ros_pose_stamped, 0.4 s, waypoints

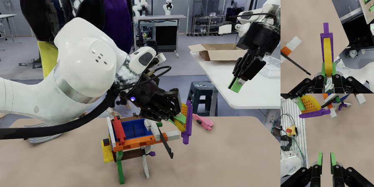R 449 -273 324, -22 46 -86, 95 -9 -29, 20. L 369 -109 267, 10 -72 -68, -39 -66 64, 13. Camera -90 -28 567, 90 3 -44, 3 -100 -2
right_pose: {position: {x: 0.4490, y: -0.2733, z: 0.3244}, orientation: {x: -0.734, y: -0.626, z: -0.067, w: 0.255}}
right_gripper: {position: 0.0196}
left_pose: {position: {x: 0.3691, y: -0.1093, z: 0.2673}, orientation: {x: 0.902, y: -0.165, z: 0.126, w: 0.378}}
left_gripper: {position: 0.0127}

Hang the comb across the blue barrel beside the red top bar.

right_pose: {position: {x: 0.4495, y: -0.2672, z: 0.3170}, orientation: {x: -0.798, y: -0.522, z: 0.005, w: 0.300}}
right_gripper: {position: 0.0197}
left_pose: {position: {x: 0.3590, y: -0.0894, z: 0.2781}, orientation: {x: 0.896, y: -0.110, z: 0.115, w: 0.415}}
left_gripper: {position: 0.0000}
